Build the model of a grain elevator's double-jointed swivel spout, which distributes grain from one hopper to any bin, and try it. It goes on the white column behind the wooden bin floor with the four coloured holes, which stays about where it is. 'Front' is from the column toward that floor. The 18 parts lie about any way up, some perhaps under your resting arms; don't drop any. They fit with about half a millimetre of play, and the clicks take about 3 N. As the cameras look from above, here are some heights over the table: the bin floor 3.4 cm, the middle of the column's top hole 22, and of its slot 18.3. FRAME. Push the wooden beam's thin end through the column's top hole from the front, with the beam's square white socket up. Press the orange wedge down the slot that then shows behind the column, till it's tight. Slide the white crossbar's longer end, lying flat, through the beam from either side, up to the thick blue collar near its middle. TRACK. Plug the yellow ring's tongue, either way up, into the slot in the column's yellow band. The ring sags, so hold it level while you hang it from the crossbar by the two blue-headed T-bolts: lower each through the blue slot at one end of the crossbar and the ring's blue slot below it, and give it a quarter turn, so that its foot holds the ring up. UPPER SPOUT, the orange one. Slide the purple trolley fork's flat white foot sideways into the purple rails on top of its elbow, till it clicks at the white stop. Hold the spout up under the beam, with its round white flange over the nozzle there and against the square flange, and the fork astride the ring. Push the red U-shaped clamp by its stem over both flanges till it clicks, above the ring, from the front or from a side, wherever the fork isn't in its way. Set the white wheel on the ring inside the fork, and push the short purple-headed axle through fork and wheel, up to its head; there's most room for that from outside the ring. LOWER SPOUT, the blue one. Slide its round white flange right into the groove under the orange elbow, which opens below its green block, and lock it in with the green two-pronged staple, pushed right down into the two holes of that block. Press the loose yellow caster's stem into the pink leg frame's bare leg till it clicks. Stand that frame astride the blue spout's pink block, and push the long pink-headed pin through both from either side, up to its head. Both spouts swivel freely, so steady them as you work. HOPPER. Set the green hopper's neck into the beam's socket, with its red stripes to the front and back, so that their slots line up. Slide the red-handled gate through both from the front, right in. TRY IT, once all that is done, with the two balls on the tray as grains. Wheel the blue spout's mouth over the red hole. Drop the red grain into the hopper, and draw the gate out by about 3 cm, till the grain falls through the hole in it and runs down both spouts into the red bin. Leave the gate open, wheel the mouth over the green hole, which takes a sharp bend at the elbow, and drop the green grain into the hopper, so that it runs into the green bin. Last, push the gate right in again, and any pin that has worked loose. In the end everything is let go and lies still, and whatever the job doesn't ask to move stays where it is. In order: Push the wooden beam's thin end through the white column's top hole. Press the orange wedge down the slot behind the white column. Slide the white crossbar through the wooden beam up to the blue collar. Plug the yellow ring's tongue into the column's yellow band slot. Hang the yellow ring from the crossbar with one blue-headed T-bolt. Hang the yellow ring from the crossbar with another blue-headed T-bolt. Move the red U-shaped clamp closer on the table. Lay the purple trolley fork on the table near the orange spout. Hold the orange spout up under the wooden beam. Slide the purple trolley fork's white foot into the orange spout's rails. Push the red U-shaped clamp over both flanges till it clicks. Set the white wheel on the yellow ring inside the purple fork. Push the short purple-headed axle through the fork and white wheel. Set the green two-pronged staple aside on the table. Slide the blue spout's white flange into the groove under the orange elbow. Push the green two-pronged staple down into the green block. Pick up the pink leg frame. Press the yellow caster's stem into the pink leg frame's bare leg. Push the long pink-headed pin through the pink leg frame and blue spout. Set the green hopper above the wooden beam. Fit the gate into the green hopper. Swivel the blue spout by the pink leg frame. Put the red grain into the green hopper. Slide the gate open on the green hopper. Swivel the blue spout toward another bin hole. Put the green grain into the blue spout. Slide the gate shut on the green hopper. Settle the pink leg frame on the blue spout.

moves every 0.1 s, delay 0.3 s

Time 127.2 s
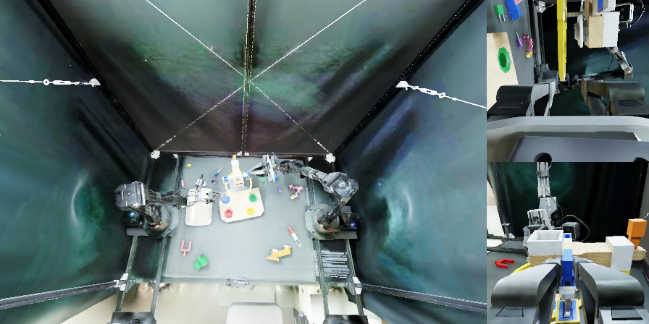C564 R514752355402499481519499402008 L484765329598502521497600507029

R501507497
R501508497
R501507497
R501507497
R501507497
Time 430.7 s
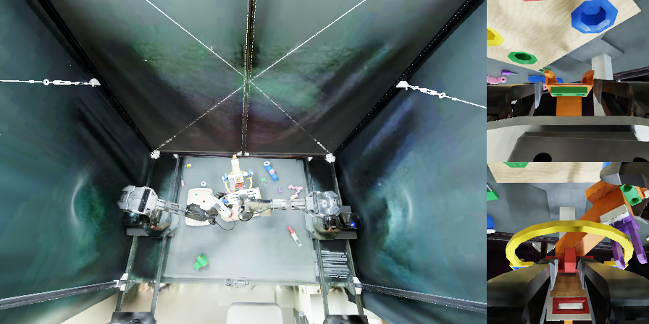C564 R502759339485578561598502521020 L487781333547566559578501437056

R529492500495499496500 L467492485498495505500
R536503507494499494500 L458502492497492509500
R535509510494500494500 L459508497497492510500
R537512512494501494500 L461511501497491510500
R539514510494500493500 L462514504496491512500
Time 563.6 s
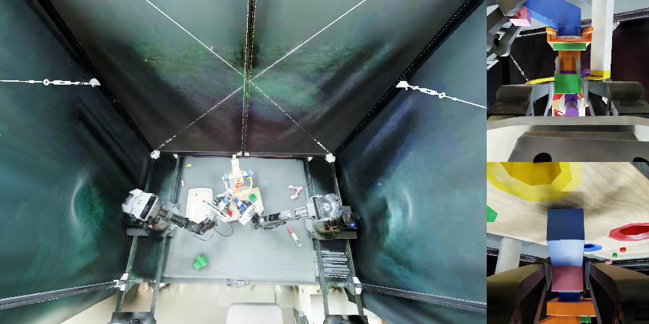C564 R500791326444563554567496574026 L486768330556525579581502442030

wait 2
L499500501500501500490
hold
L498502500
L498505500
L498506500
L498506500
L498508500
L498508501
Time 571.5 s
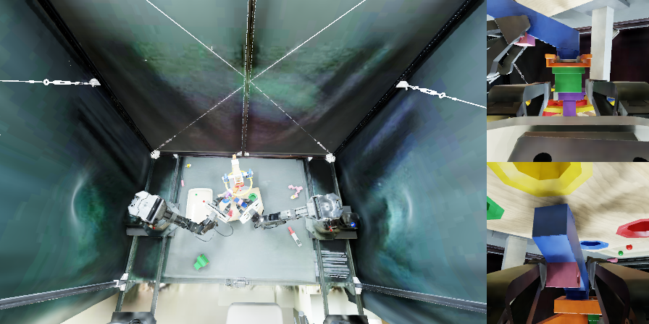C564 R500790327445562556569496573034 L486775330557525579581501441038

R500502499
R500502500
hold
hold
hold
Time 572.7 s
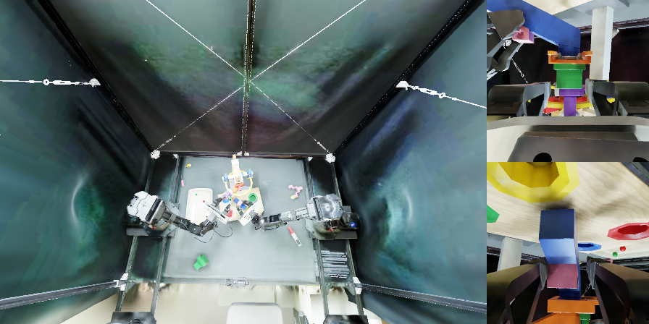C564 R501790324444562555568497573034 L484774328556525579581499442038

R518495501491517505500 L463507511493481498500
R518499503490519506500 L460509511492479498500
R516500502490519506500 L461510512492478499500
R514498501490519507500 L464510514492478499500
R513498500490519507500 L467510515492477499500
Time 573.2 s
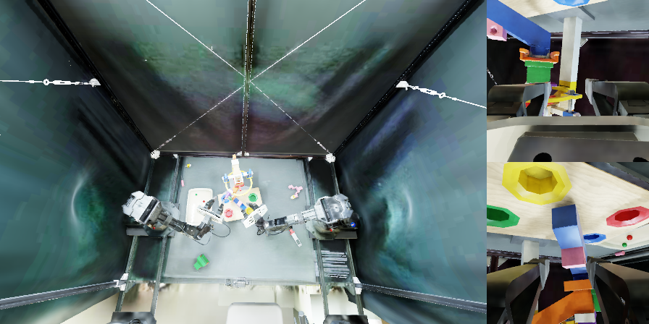C564 R508785321450564558579507561034 L472774329539530587592493461038

R513497500490519508500 L468510517492476499500
R512496499490520508500 L469510518492476498500
R512496497490520508500 L471510519492477498500
R512496496491520507500 L474510521491477498500
R512497496491520507500 L476511522491477497500
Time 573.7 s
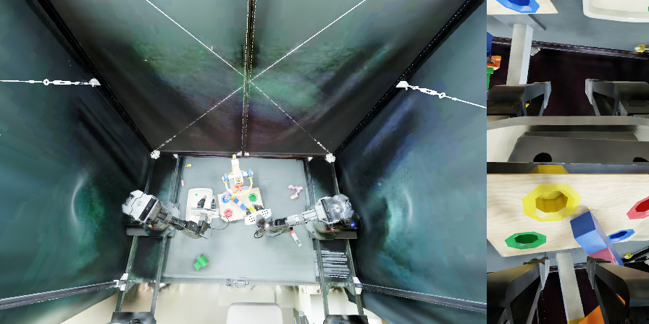C564 R516787321462569562592522533034 L457778333510541591599489494038

R513498495491520507500 L477511523491477496500
R513498495491520507500 L478512524491477496500
R514497497491521507500 L479511522491477495500
R515497497491521507500 L479511522492477495500
R515498500491521507500 L479511520492477495500
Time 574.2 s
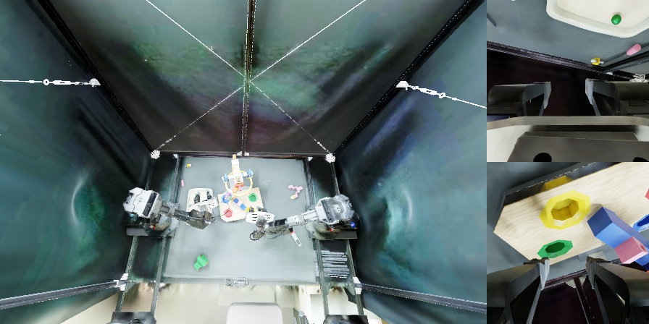C564 R523788320475574562595532500034 L447783341482552583595487528038

R515498502492521507500 L479511519492477494500
R516498506492521507500 L480511518492478493500
R518499509492522507500 L480511516493478493500
R519500512493522506500 L481510515493478493500
R523502514493522505500 L482509515493477492500
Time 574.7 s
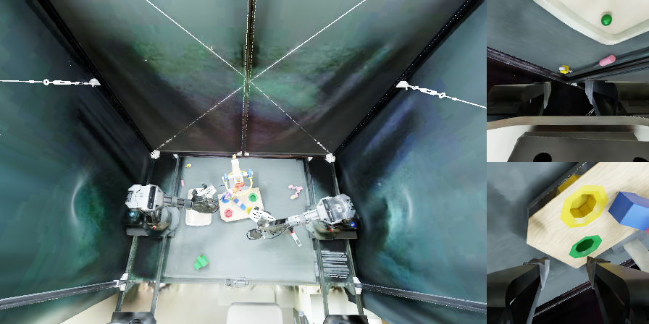C564 R531790318488580559585539464034 L438787350459565564577487562038

R524503516493522505500 L482510515494477492500
R524502517493523506500 L482509514494478492500
R524502517494523506500 L483510514494478492500
R525504516494522506500 L484509514495477491500
R525504514494522506500 L487509515495477491500
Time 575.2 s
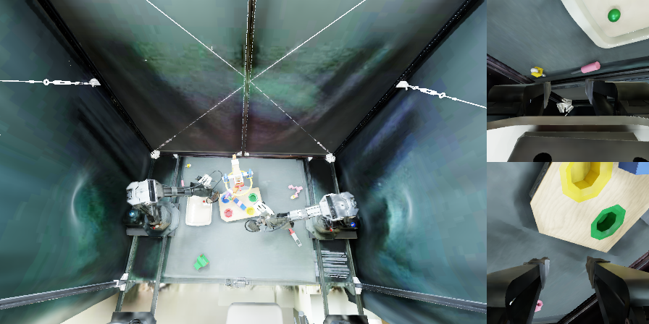C564 R539790323499585553564541435034 L430790357450575542551487585038

R524503513494522506500 L489509515495477491500
R524503512494523505500 L492510517496478491500
R524504511494523505500 L494510518496478491500
R523504510495523506500 L496510521496478490500
R523504509495522506500 L497510523496477490500
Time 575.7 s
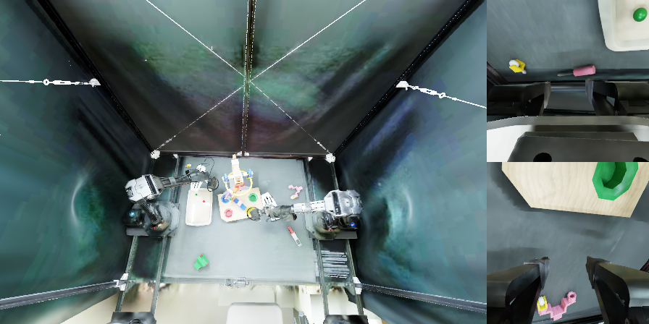C564 R548792327507589546539540417034 L425792362450584522522488597038

R522503508495521505500 L501511527496479490500
R519503506495519504500 L503510527496482491500
R516503504496516504500 L504509523497486493500
R514503503497513503500 L504508519498488494500
R511502502498510502500 L503507516498491495500
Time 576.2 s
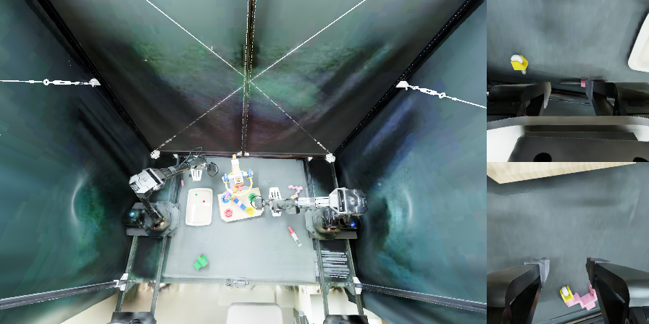C564 R556793331513592537507536407034 L425795372458591502489493599038

R510502502498508501500 L502506514498492496500
R509503502498507501500 L500506512498493496500
R508502502499507501500 L501505510499495497500
R507502502499506501500 L500505509499496497500
R507502501499505501500 L501505509499496497500
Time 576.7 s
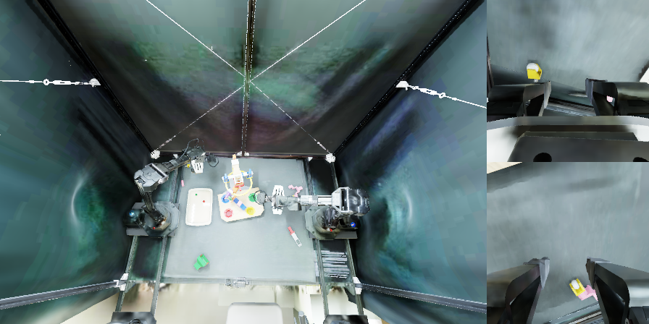C564 R560793331514594532491533406034 L426797380466594494474497597038

R507502501499505501500 L500505509499495498500
R507502501498506501500 L500505508499495498500
R506502501499504501500 L500504506500497498500
R504502501499503500500 L500503504
R503502500 L500502503
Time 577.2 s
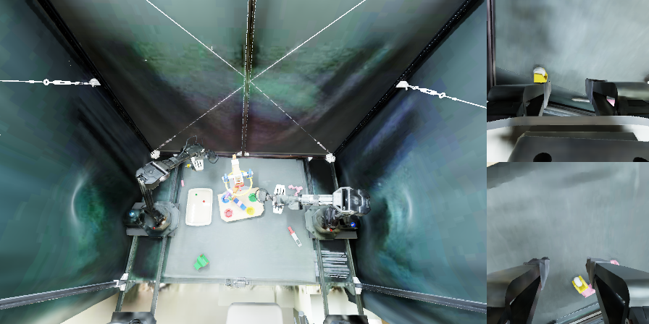C564 R561794332515594530485533407034 L426797383469595491469499595038

R503501501 L500502502
R503501500 L500502502
R503502500 L500502501
R502501500 L499502501
hold
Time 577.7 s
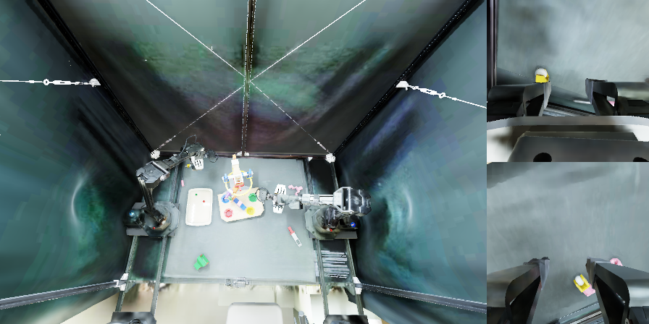C564 R562794332515594529483532407034 L426798384470595491468499595038

hold
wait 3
R507501501499508502500 L500501508500496498500
R514502503497516504500 L500502516499492496500
R516501504497520505500 L499501514499494497500
R516501503497521505500 L499500507500497499500
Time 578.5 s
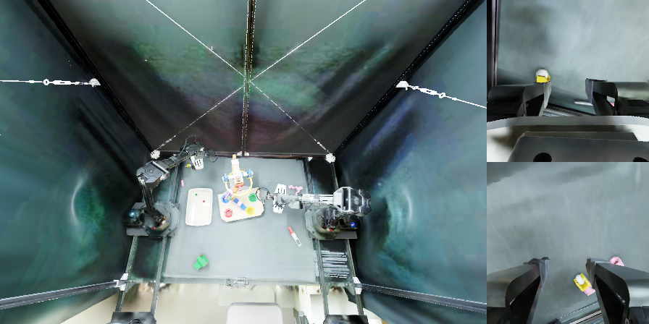C564 R562794332516595528480531407034 L426798384471595491467499594038

R515502501497521505500 L502499501
R514502500497521505500 L503499500
R514502500497521505500 L503499500
R514502500497521505500 L503499500
R513502500497521505500 L503500499
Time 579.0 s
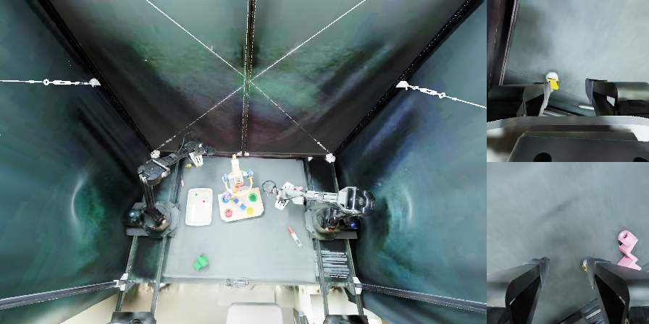C564 R570795332517597518448525419034 L426799388474596488460501592038

R513502499497521505500 L502500499
R511502499497521505500 L502499499
R511502498497521505500
R511502498497522504500
R511501498497522504500
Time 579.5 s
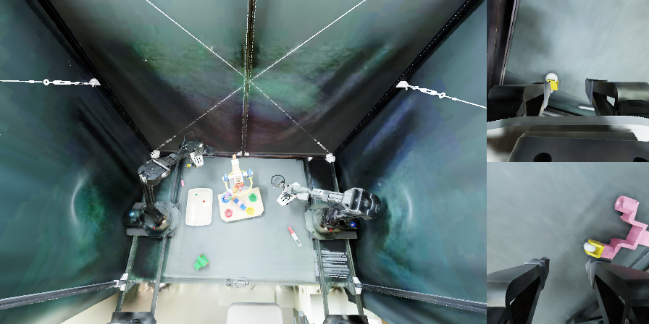C564 R575796332515598510424518438034 L426799388474596489461501592038

R510502498497521504500
R509502498497521504500
R509502498497521504500
R509502497497521504500
R508502497497521504500
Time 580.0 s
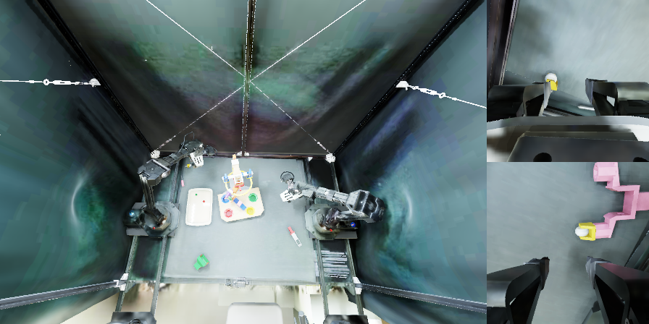C564 R579796331510599500405510470034 L426799388474596488461501592038

R508502497497521504500
R507502497496522504500
R507502496496522503500
R507502496496521503500
R506502497497521503500
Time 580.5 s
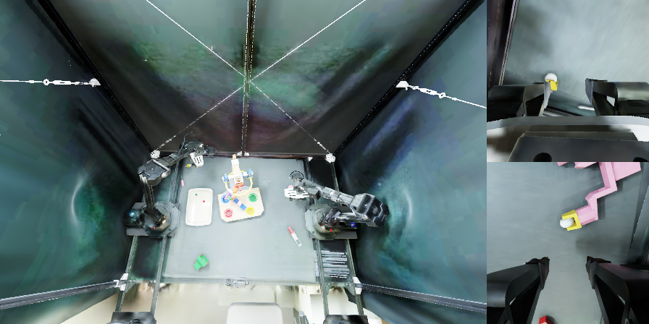C564 R582797330503600493400504504034 L426799388474596488461501592038

R506502497497521503500
R505502497497521504500
R505502497496521503500
R504502497496522503500
R504502498496521503500
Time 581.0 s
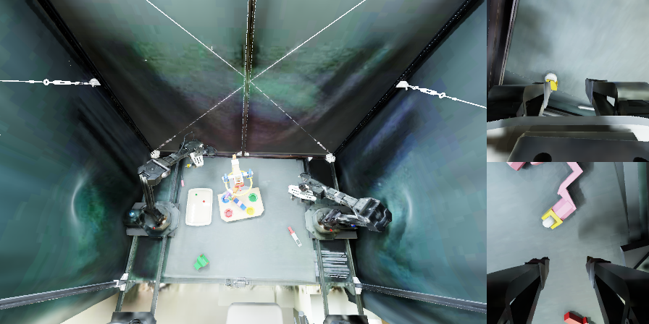C564 R585797329496599489406500534034 L426799388474596488461501592038

R504502500495521503500
R503502503496521503500
R503502505496522503500
R503502510496521504500
R503501517495521504500
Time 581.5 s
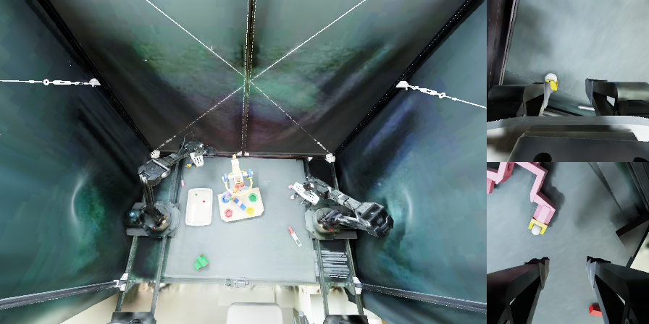C564 R586797329487598487423499564034 L426799388474596488461501592038

R504501526495519503500
R504502531496515502500
R502500533499511502500
R502499528499508502500
R501498523500505502500
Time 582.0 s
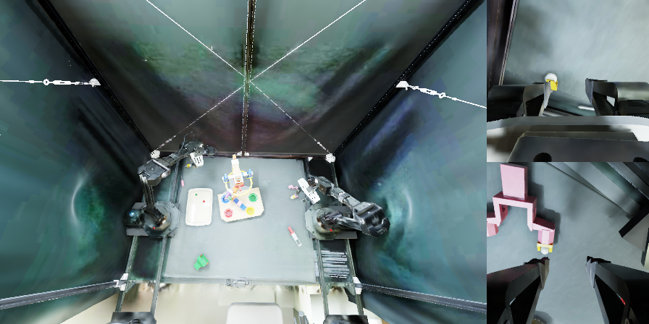C564 R588798337478596486450501586034 L426799388474596488461501592038

R501499519500503502500
R501499517500502502500
R501500516500502501500
R500499514500502501500
R500499512
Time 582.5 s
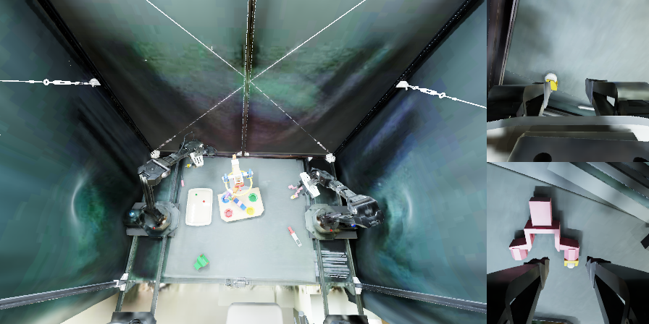C564 R590798345475596486458502591034 L426799388474596488461501592038

R500499512501501501500
R501499512
R501500512501501501500
R500499510
R498498508
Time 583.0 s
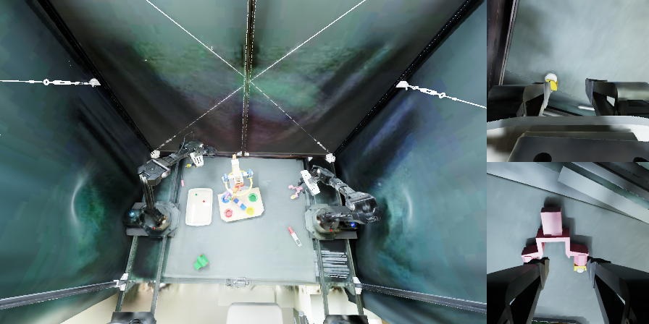C564 R591798348473595486461502592034 L426799388474596488461501592038

R498499506
R498499506
R498499506
R498499505
R498499504
R499499502
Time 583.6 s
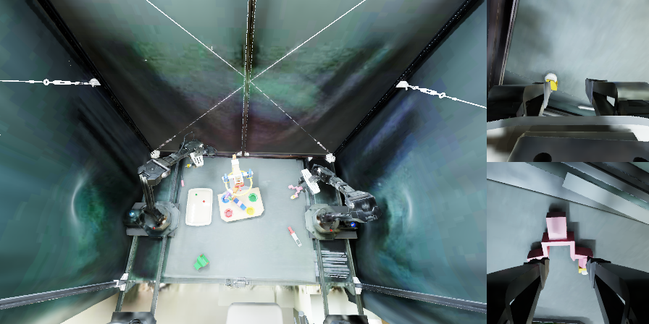C564 R591798350473595487463502593034 L426799388474596488461501592038

R499499502
hold
hold
hold
hold
